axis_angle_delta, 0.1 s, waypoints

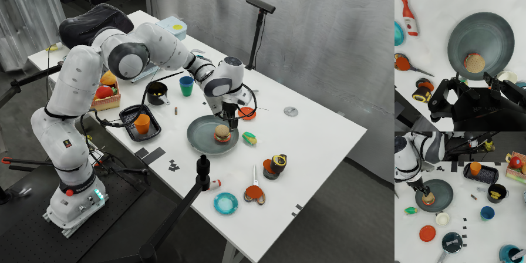R 593 -287 113, 0 -2 -100, 60 80 -1, 74. Camera -273 -717 1110, 56 39 -74, 57 -82 0

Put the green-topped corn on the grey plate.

position: 2.2 -2.2 -0.3; rotation: 0.07 0.00 -1.00 14.0; gripper: 7.4
